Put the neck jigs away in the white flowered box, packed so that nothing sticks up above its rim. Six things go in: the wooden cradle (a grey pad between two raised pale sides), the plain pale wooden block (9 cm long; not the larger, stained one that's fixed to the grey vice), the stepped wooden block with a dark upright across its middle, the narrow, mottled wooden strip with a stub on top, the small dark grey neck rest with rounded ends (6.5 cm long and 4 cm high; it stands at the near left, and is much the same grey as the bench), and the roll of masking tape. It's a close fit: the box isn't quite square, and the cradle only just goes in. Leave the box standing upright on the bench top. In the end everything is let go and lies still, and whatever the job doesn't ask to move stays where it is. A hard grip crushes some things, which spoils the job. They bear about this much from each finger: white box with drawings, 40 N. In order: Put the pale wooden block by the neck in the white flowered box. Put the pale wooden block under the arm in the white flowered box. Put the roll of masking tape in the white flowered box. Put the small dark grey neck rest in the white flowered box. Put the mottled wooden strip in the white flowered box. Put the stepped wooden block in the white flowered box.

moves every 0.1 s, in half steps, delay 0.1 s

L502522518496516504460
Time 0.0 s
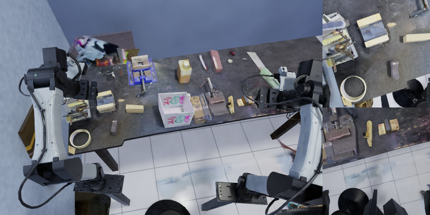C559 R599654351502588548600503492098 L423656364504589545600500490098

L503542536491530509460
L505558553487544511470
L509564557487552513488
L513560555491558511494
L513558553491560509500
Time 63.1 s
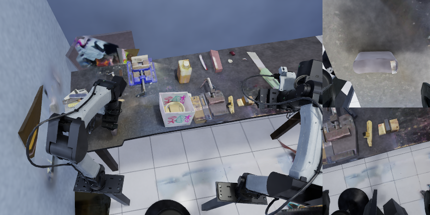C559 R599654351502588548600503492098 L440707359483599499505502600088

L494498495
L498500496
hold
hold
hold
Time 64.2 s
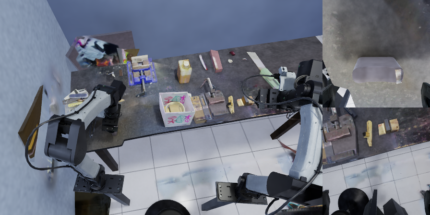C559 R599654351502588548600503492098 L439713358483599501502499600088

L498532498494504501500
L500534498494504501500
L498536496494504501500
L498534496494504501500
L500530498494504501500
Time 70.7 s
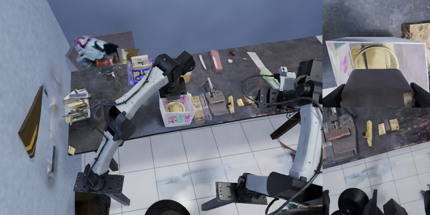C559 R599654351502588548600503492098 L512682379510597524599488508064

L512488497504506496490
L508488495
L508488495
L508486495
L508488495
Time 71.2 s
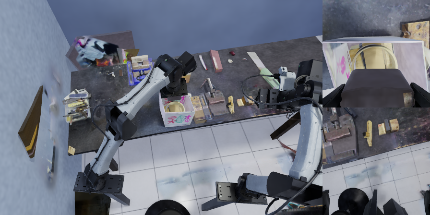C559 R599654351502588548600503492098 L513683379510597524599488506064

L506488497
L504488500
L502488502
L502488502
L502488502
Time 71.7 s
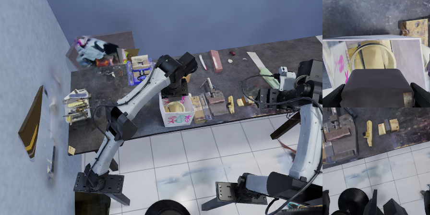C559 R599654351502588548600503492098 L513682378510596524599488505064

L502490500
L500494500
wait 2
L500526500495500506490
L504554500491500511490
L504580502486500517490
L506602503484500521490
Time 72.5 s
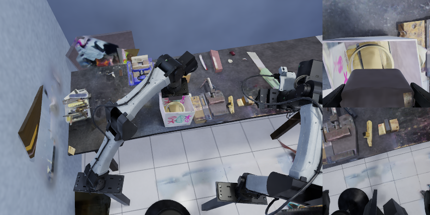C559 R599654351502588548600503492098 L514682378511596525599488505064

L504600502484500521490
L502592502486500519490
L500582500488498517490
L500578500490498517490
L498578498488498517490
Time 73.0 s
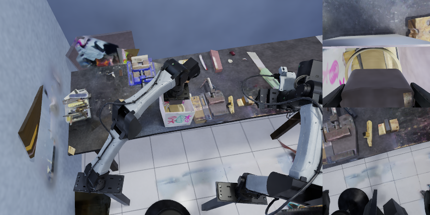C559 R599654351502588548600503492098 L515693379503598520600496505064

L496572500491498515490
L496562500491498513490
L494558497491498513490
L496558498491498513490
L496558498491498513490
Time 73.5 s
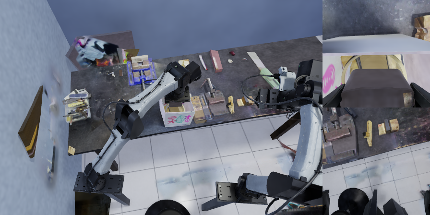C559 R599654351502588548600503492098 L516698379500598518600499505064

L496556498491498511490
L496550498493498509490
L496542498493498509490
L494542495493498509490
L494540495493498509490
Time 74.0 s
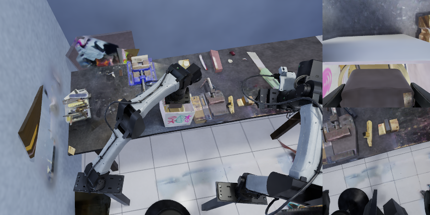C559 R599654351502588548600503492098 L516701380499599517600501504064

L494538495493498509490
L494538495493498509490
L494538495493498509490
L496532496495498508490
L496518498
L494508497
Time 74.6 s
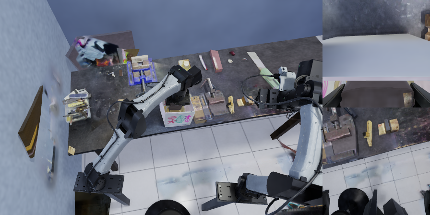C559 R599654351502588548600503492098 L516705380496599515600504504064

L496508498
L496506498
L498504498
hold
hold
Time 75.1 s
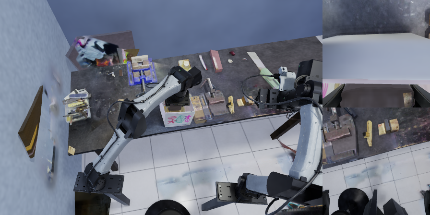C559 R599654351502588548600503492098 L515706379494599514600505505064

L500500500500500500514
L500498500500500500508
L500498500500500500506
hold
hold
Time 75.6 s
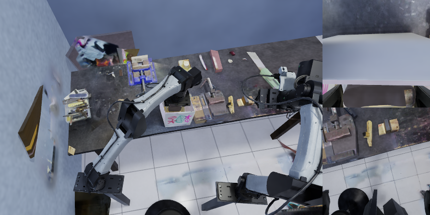C559 R599654351502588548600503492098 L515706379494599514600505505072

hold
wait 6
L502496502
hold
hold
hold
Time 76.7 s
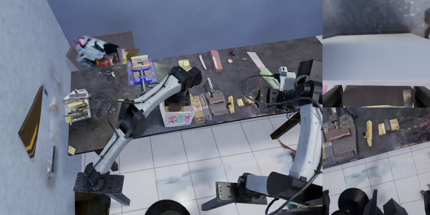C559 R599654351502588548600503492098 L515706379495599515600505505072

hold
R497514510497510506460 L498470498503500494500
R496528520493520509460 L496440498505500488500
R496536524491526513462 L496422496507500485500
R494546528487530515481 L489396493510500479500
R494548528487534515491 L479376488512502475500
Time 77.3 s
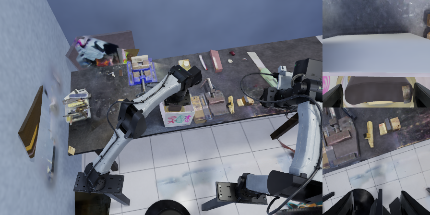C559 R598657353501589546598507484044 L515704379496599516600504505072

R494546526487532513500 L475378486512502477500
R496544524487534513500 L452404476503502484527
R496544524487534511500 L430436472495502492527
R496546526487534511500 L416452471490502495513
R496548526487534511500 L412454472493504493500
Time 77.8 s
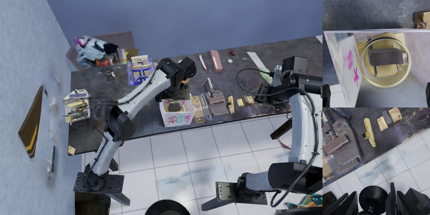C559 R597664359501592540593514466040 L508687375503598519600496506097

R496546524487536511500 L412454468495504492500
R494546524487536511500 L413458466495506492500
R494546526487536509500 L413464466495506492500
R494548526487536509500 L413472466495506493500
R494548524487536507500 L413476464495506493500
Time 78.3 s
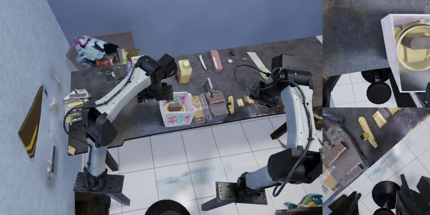C559 R595673365501595532581518445040 L489681369503599514600497506097

R496548524487536507500 L413478464495506492500
R496548524487536507500 L413480464495506492500
R496548524487536507500 L415480464495506492500
R493550530487540507500 L446484471497508492500
R491554535487544507500 L472490477497508494500
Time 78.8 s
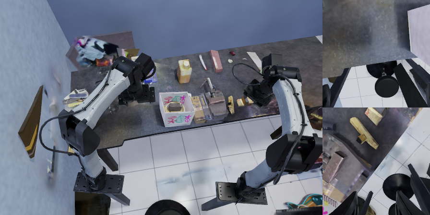C559 R594681369501597525568518429040 L473679365503599512600496507097

R490556541486550505500 L490496479496508496500
R492552545488552505500 L492498481496504496500
R494546548490554503500 L491498483496502496500
R494546546492554501500 L491498483496502496500
R494546546490554499500 L493496487
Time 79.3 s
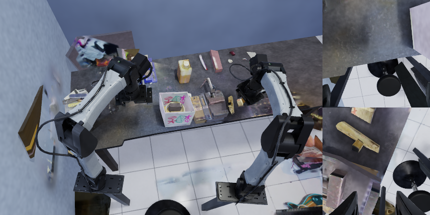C559 R592693376501599513544511411040 L472678364504599511600495504097

R492548545490554499500 L495494492
R494546542490552497500 L496496496
R493540534490546497500
R495532530492538497500
R498520520494526495500
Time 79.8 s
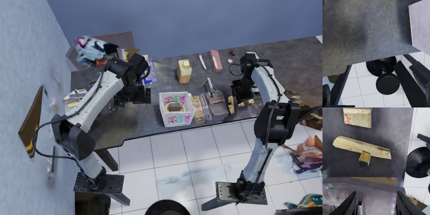C559 R590703384502600505515505401040 L471677363506599511600493504098

R499518516496522496500
R497516516497518494500
R497518516495518493500
R497518514494516495500
R497518514494516495500
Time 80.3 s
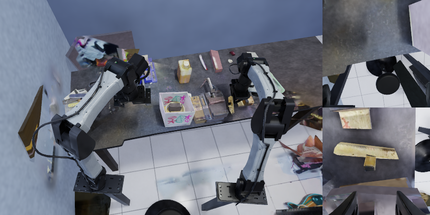C559 R590706387502600502501502400040 L471678363506599511600493504098

R497518514494514495500
R497518514497514494500
R497514508497510494500
R497508506499506494500
R499504506
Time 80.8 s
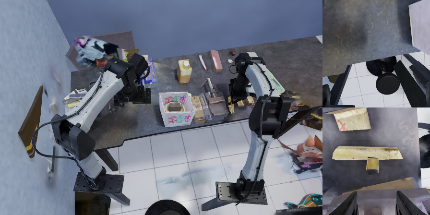C559 R589709388502600499493500400040 L471678363506599511600493504098

R499504506
R500504504
R500504504
R500504504
R502504502
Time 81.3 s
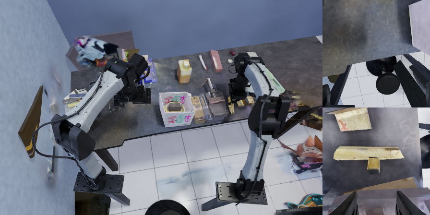C559 R589709389504600500493500400040 L471678363506599511600493504098

hold
hold
hold
hold
R500524502
R502542504
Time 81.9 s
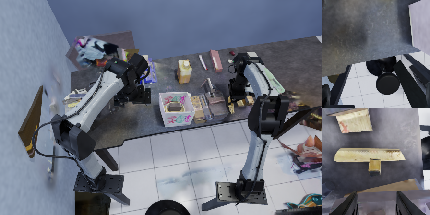C559 R589709389505600500493500400040 L471678363506599511600493504098

R502556500
R503560488492498501500
R503546486492498501500
R503538488494498501500
R503534490
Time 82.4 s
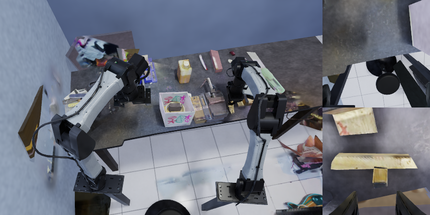C559 R589717391505600500493501400040 L471678363506599511600493504098

R503534488
R503536486
R503534486
R503534486
R503530488
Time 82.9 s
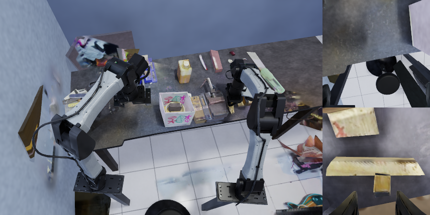C559 R589720391505600500493501400040 L471678363506599511600493504098

R503528488
R503522488
R503518486
R503516486
R503516488
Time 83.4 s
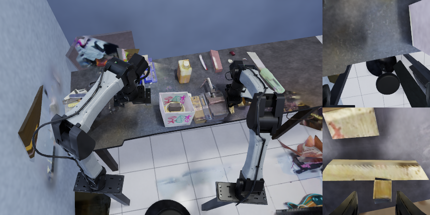C559 R589722391505600500493500400040 L471678363506599511600493504098

R503514488
R503510490
R503506494
hold
R500498500500500500460
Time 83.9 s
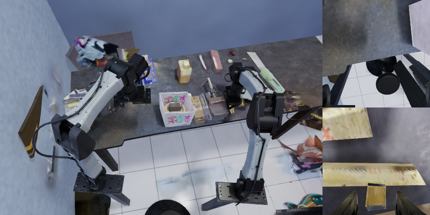C559 R589724389505600498494498400040 L471678363506599511600493504098

R500498500500500500460
R498500500500500500484
R500498500500500500484
R500500500500500500484
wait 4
R500466500502494502490
R500432500502488502490
R497396506506474503490
